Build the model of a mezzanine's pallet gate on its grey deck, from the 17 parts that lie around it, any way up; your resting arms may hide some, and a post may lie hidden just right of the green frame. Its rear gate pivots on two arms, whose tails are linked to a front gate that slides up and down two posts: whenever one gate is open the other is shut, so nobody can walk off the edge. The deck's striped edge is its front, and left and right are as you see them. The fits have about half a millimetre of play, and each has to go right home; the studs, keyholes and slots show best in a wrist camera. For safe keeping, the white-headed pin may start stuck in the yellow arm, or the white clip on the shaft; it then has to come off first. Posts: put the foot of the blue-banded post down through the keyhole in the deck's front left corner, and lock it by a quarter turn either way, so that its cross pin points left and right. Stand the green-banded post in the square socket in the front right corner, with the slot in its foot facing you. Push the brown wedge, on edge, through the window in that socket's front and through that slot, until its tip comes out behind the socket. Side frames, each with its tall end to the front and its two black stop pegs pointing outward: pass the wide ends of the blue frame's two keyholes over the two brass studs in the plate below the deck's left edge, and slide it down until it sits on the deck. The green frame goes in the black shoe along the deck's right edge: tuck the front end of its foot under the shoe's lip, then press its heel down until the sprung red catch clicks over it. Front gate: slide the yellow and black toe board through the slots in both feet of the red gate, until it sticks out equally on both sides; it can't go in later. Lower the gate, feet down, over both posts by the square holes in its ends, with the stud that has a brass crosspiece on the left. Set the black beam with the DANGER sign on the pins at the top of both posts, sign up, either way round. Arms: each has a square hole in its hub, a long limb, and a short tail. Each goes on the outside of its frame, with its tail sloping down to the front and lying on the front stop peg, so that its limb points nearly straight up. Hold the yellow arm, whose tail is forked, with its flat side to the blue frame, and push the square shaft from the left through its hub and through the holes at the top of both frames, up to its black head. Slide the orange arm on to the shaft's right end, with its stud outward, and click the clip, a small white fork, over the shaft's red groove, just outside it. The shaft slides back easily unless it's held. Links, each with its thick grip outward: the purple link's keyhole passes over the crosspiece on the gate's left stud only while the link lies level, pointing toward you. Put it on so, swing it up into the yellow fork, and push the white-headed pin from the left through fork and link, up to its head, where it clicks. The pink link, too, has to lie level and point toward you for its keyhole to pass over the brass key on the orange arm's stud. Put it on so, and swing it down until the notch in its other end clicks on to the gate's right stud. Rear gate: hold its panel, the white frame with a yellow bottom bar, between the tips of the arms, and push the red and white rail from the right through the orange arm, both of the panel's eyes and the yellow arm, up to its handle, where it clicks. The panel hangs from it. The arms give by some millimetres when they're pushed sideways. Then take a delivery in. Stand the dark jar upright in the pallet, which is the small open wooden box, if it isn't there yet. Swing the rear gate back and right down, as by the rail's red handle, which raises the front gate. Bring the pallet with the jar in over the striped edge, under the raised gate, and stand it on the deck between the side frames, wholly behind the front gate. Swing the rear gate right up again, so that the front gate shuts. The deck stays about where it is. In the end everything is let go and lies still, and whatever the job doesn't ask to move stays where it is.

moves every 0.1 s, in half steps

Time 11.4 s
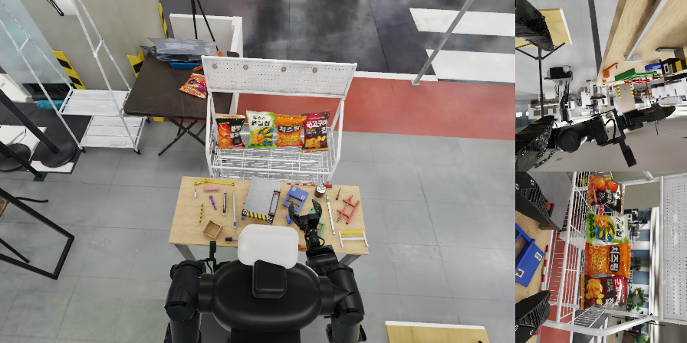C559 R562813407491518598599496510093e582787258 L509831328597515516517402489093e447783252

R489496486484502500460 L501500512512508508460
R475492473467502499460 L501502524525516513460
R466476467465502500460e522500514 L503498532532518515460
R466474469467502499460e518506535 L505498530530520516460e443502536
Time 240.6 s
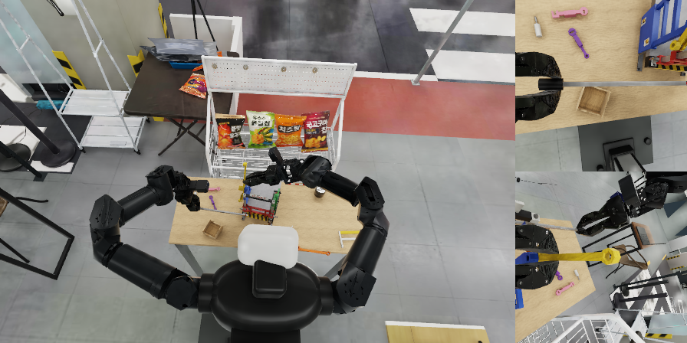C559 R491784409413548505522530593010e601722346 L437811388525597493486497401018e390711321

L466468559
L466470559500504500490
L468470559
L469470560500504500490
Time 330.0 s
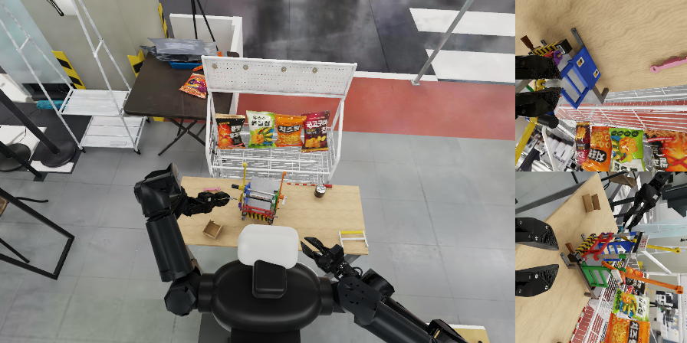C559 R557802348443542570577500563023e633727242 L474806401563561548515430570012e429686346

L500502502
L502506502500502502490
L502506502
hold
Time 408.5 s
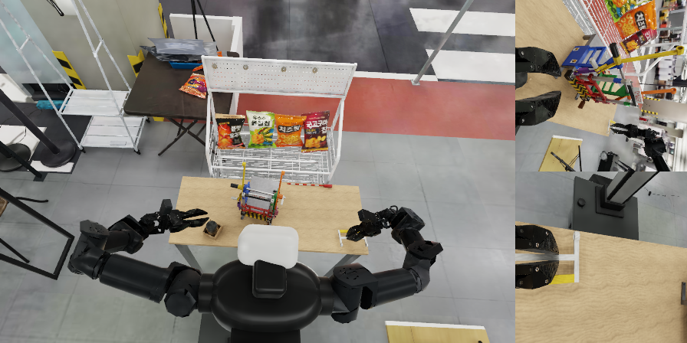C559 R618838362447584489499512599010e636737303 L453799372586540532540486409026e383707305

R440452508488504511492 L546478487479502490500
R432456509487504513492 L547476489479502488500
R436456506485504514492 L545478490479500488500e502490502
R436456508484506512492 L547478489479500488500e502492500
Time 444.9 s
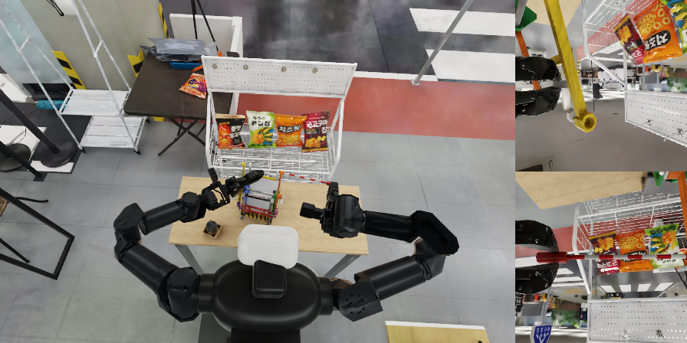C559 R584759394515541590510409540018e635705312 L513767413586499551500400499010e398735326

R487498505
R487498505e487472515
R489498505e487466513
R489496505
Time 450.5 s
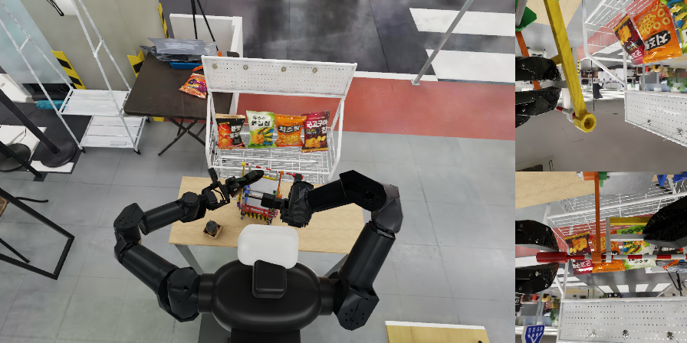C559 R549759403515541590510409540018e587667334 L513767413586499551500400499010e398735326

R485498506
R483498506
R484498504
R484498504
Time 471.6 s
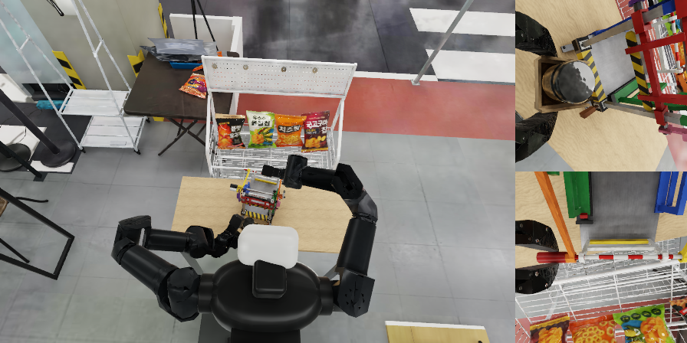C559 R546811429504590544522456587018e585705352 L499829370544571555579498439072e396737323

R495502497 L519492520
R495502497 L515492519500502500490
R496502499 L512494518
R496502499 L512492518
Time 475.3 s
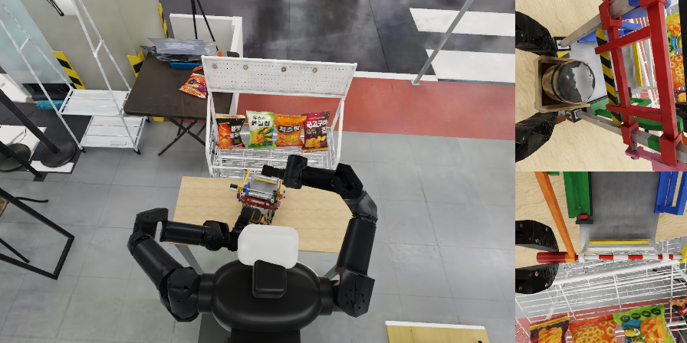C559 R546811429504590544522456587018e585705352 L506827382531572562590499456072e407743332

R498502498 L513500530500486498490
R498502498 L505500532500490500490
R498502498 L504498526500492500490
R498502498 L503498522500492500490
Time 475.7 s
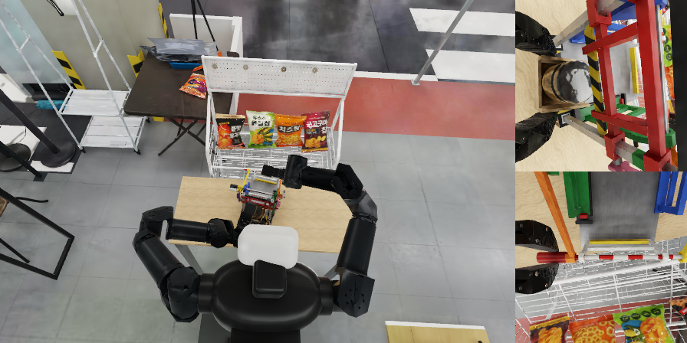C559 R546811429504590544522456587018e585705352 L508827387527572564593499462072e411745335

R498502498 L504498516502494500490
L503502514
L501506512
L501504512
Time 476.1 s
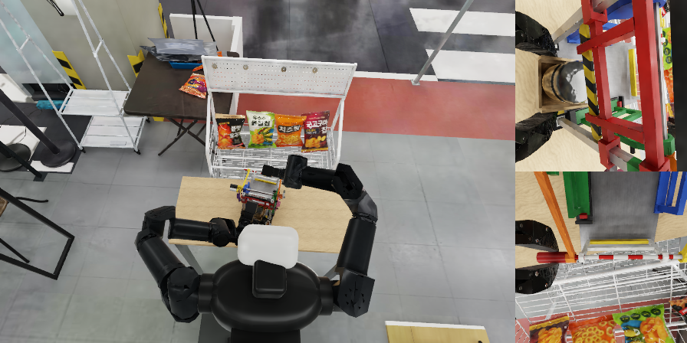C559 R545811429504590544522456587018e585705352 L508828389525572565593499464072e413746335

L502504508
L501506504
L499504504
hold
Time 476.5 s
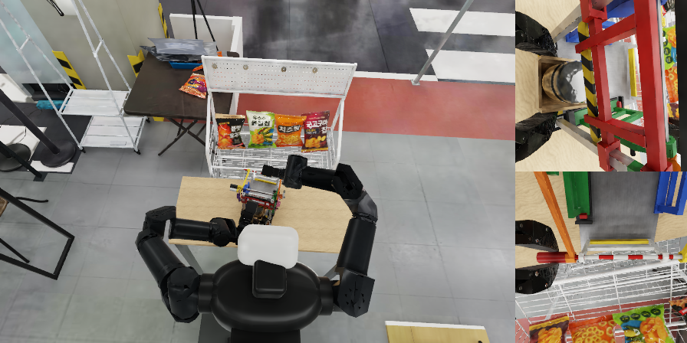C559 R545812429504590544522456587018e585705352 L508829389526572565593499464072e413746335

hold
hold
L498500502500500500515
L498500500500500500515
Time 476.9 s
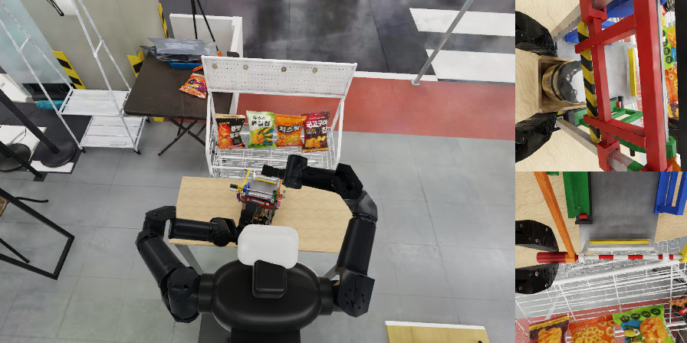C559 R545812429504590544522456587018e585705352 L509829390526572565593499464073e413746335

L498500500500500500513
L498500500500500500507
hold
hold
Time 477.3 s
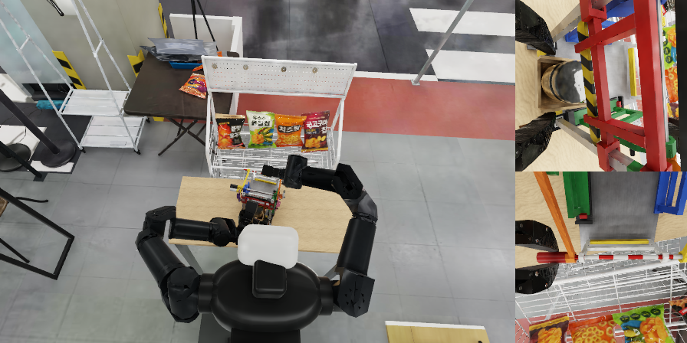C559 R545812429504590544522456587018e585705352 L508829390526571565593499464086e413746335

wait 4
L497496486
L494492475
L492492467
L493496469
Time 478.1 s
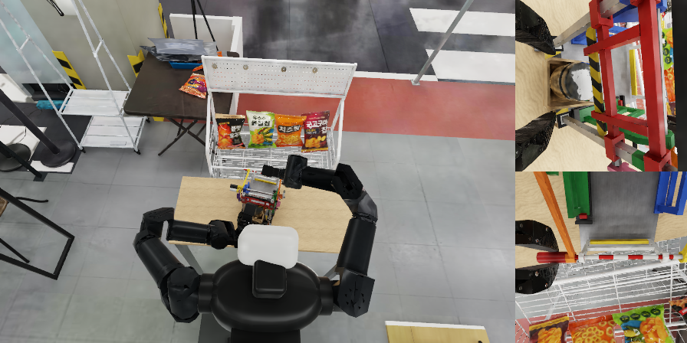C559 R545812429504590544522456587018e585705352 L507827386526571565593499464086e411746334

L494496475
L496498481
L494498483
L494498483
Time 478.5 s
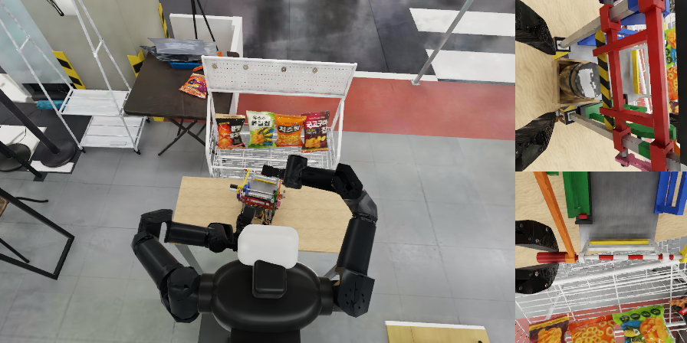C559 R545812429504590544522456587018e585705352 L507826382526571565593499464086e410746333

L494498483
L496498484
L497500486
L498500492
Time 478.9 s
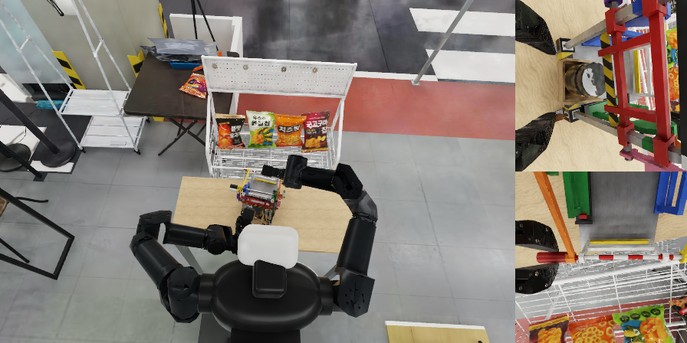C559 R545812429504590544522456587018e585705352 L506825380526571565593499464086e409746332

L497502497
hold
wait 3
L500500498500500500460
L500500498500500500460
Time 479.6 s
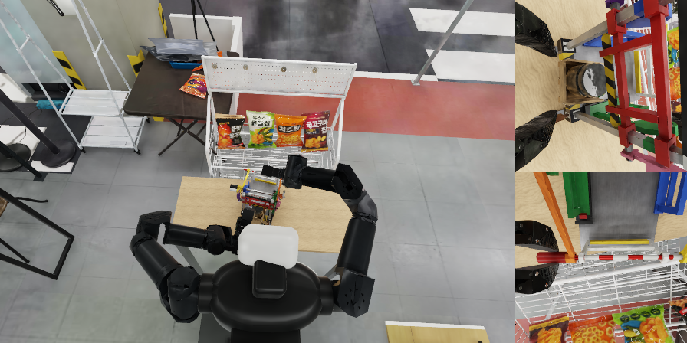C559 R545812429504590544522456587018e585705352 L506826380526571565593499464073e408746332

L500500498500500500460
L500500500500500500466
L500500500500500500480
L500500500500500500489
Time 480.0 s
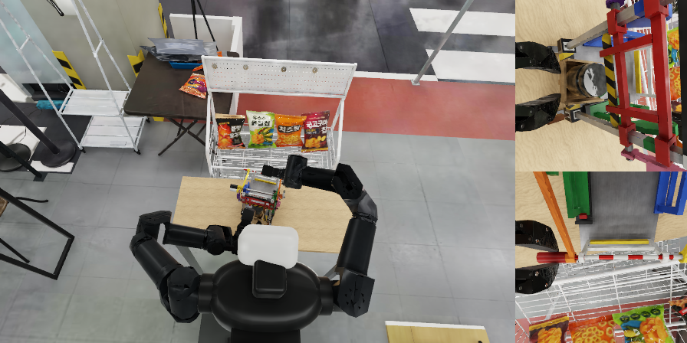C559 R545812429504590544522456587018e585705352 L506826380526571565593499464033e408746332

hold
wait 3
L501500506
L503500512
L505500513
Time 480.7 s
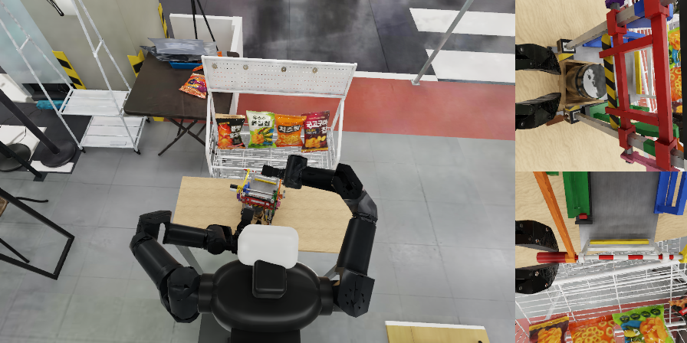C559 R545812429504590544522456587018e585705352 L505826380526571565593499464031e409746332

L506498515
L506498515
L506498515
L506498515
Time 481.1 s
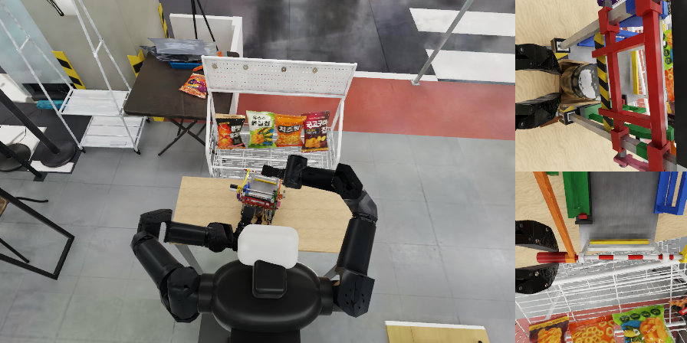C559 R545812429504590544522456587018e585705352 L506826383526571565593499464031e409745333

L506500517
L504500516
L503502514
L504502516
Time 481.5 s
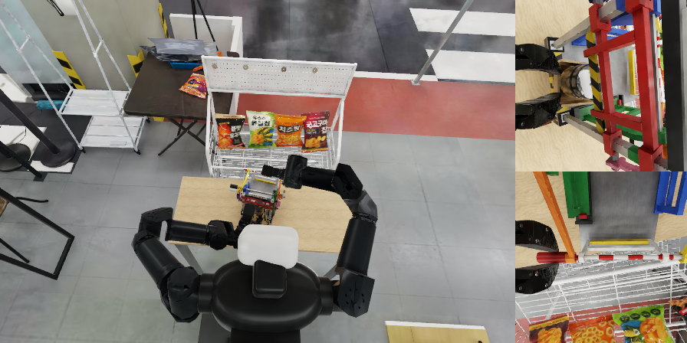C559 R545812429504590544522456587018e585705352 L507825385526571565593499464031e410745334

L503502514
L501502514
L502502516
L501502514
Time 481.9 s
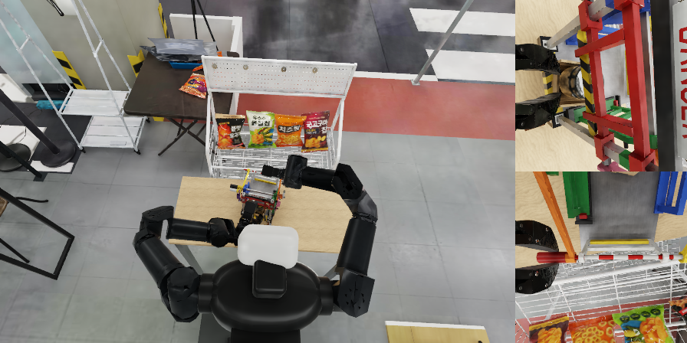C559 R545812429504590544522456587018e585705352 L508825388526571565593498464031e411745335

L501504514
L502504516
L500500500
L500500500
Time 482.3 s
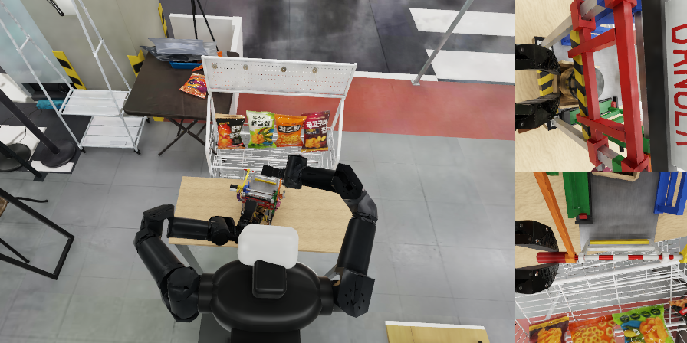C559 R545812429504590544522456587018e585705352 L508825390526571565593499464031e412744335

hold
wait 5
L502502498
L501504494
L501510494
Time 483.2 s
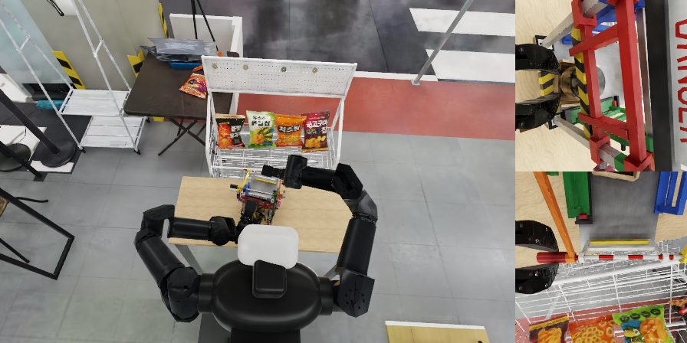C559 R545812429504590544522456587018e585705352 L508825390526571565593499464031e412744335

L503514495
L502512498
L498510500
L497508505
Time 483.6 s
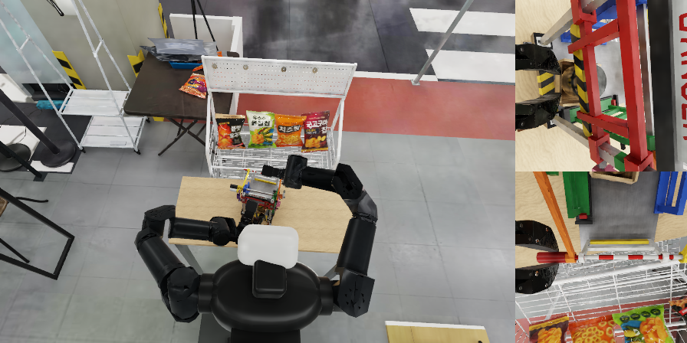C559 R545812429504590544522456587018e585705352 L509826390527571566593499464031e413745336

L497508505
L497508507
L496506511
L496506509
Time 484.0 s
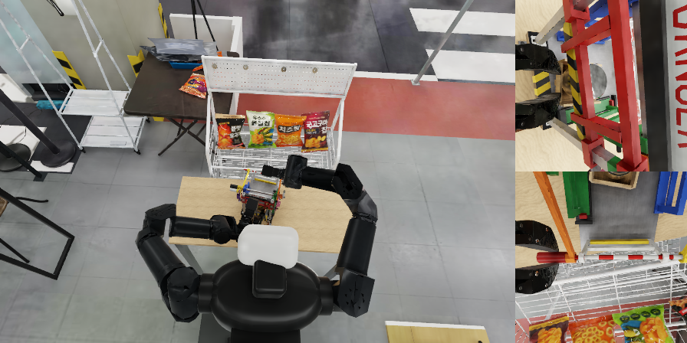C559 R545812429504590544522456587018e585705352 L510826392527571565593498464031e414745336

L496506509
L496506511
L496504509
L500500500
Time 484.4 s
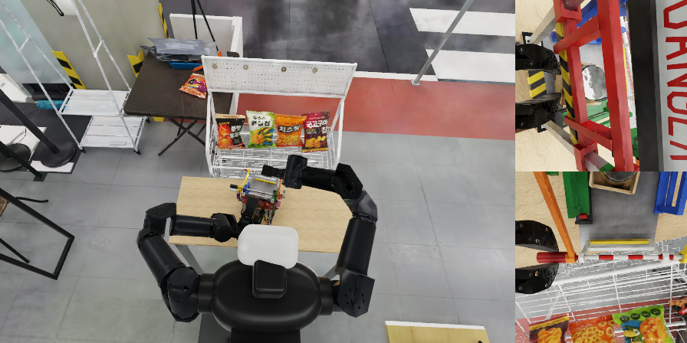C559 R545812429504590544522456587018e585705352 L510826394527571565593498464031e414745337

L500500500
hold
hold
hold
hold
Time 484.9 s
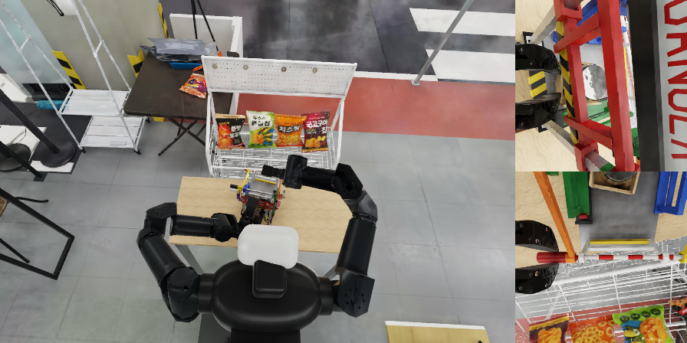C559 R545812429504590544522456587018e585705352 L510826394526571565593499464031e415745337

L503500497502500500486
L509502494502500500486
L508504492500500498489
L508506492498500498495
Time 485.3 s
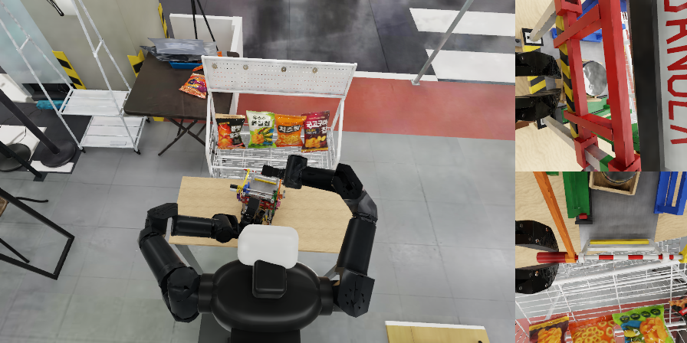C559 R545812429504590544522456587018e585705352 L511826393527571566593498464018e415745337

L511508493
L509508494
L504504501
L500500508
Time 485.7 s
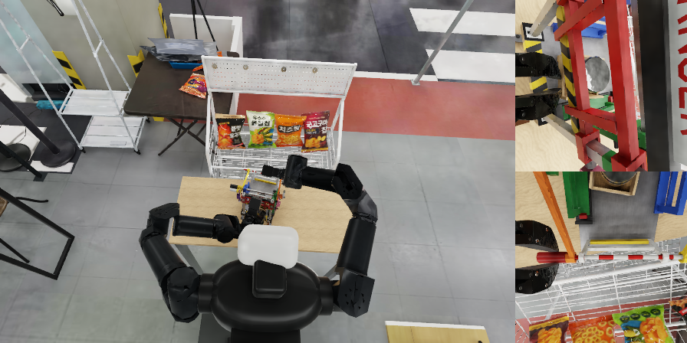C559 R545812429504590544522456587018e585705352 L513827393527571565593498464017e416746338

L500498510
L503496514
L503496514
L503496514
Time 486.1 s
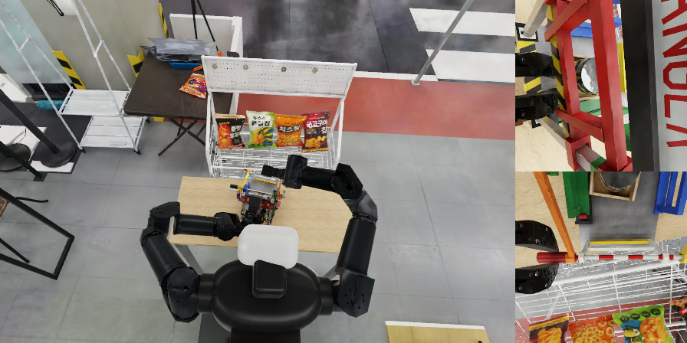C559 R545812429504590544522456587018e585705352 L513827395527571565593498464017e417745338

L502496508
hold
hold
hold
L494482483
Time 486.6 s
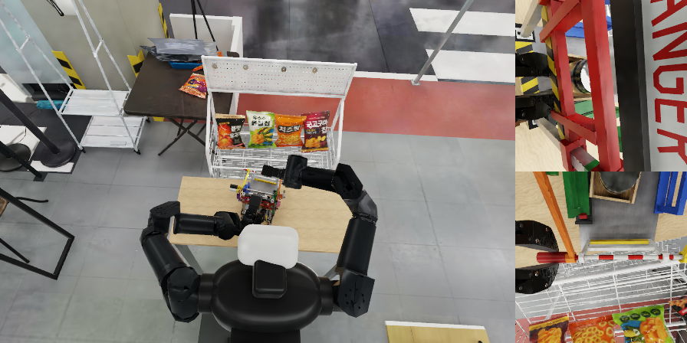C559 R545812429504590544522456587018e585705352 L513826396527571565593498464017e417745339

L487464468
L483456461
L483456461
R500492502502500500490 L484456458
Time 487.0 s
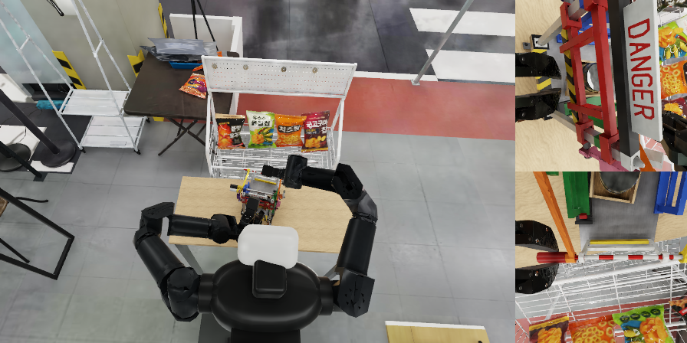C559 R545812429504590544522456587018e585705352 L511818389527571565593498464017e412742337

R501484506506500499490 L484456458
R503474512508500498490 L461470472503510497500
R504464516510500500490 L439482485509522494500
R504464516510500500490e515496494 L431496495507516496500
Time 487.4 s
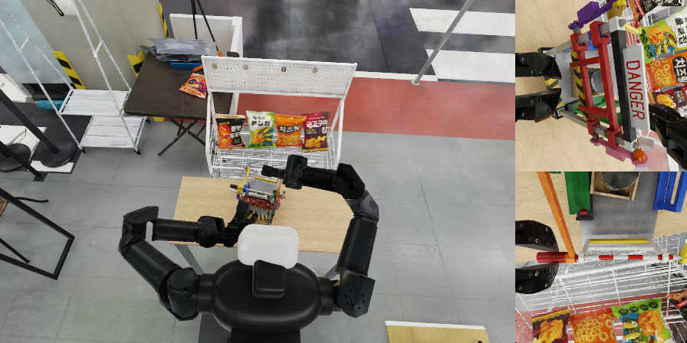C559 R546809429505588548521452585018e586704351 L504811383535568565590497456017e401736329

R503464514510500498490 L434496490505516497500
R501464512510500498490 L434490488507522494500
R502470510508500498490 L435494492505516497500
R502464510508500500490 L437494492507516496500
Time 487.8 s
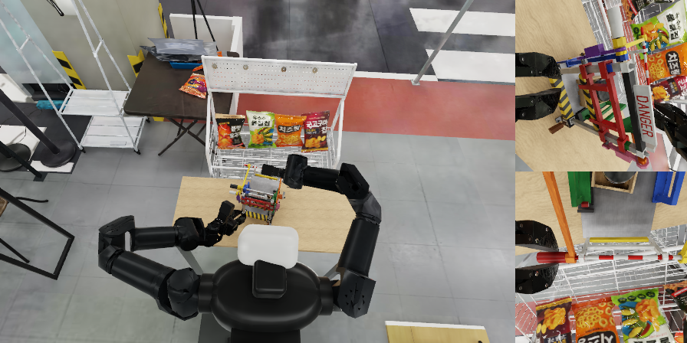C559 R546803431506585552520447583018e588703351 L492810382545564562583496444017e389729316

R502462508510502500490 L436490488509522494500
R502464508510502498490 L433496493505514497500
R499466506510500498490 L434494497507514494500
R501462506510500500490 L435490492508520492500
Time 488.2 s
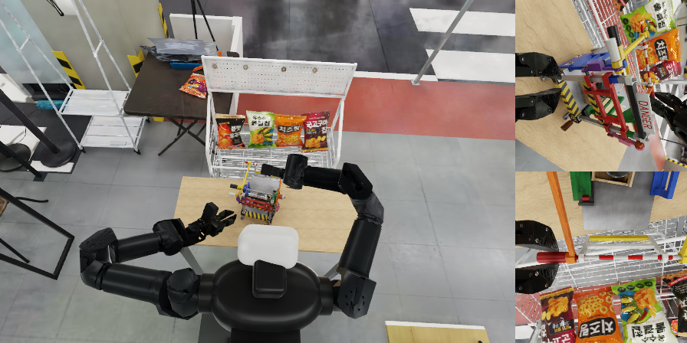C559 R546797432508581558519442579018e589701350 L480806379560556557571495430017e382722300

R501466504508500500490 L431500495505514497500
R500466502508500498490 L435498492505516497500
R500462502510500498490 L432492489509522494500
R498466502508500498490 L433500495507514496500
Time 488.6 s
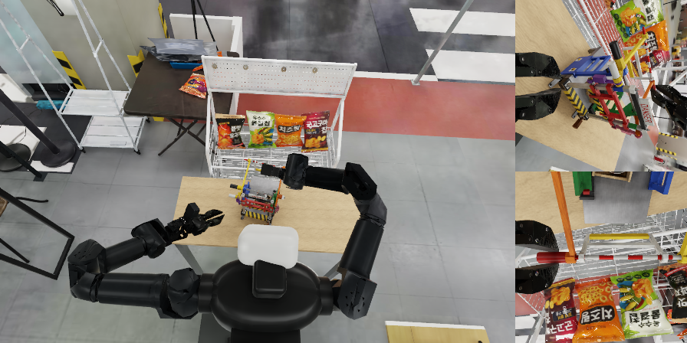C559 R546791432508578562518437576018e591699349 L467805378570550551560497420017e379719291

R500466500508500498490 L437500492505514497500
R500462498512500497490e513498495 L435494486507522494500
R500466498510500500490e511500495 L433500493505516497500
R499470496508500500490 L434500490505516497500
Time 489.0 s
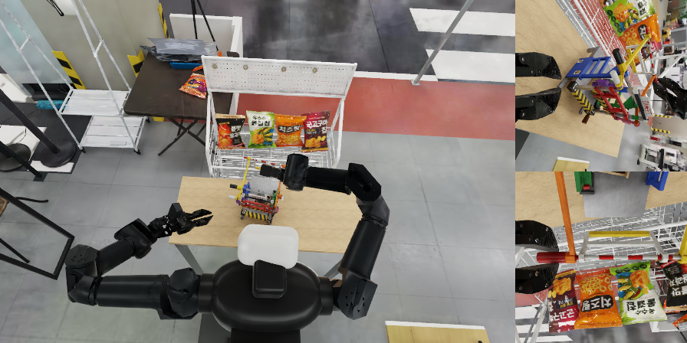C559 R546786431509574567517433572018e592698348 L456803376577546544550498414017e379718288

R501468494510502498490 L433494487506522492500
R499470494508500498490 L439502491505516497500
R498468492508500498490 L470508496
R499460488512500497490 L495504497
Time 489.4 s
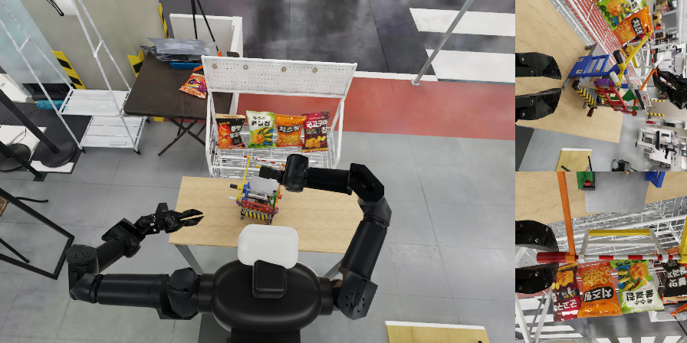C559 R546781429511570571516429568018e593697348 L446802375583542537540501408017e379719290

R496458484512500497490 L501502496
R496460482512500497490 L501502496
R496460481512500497490
R495462479512500497490e500472492
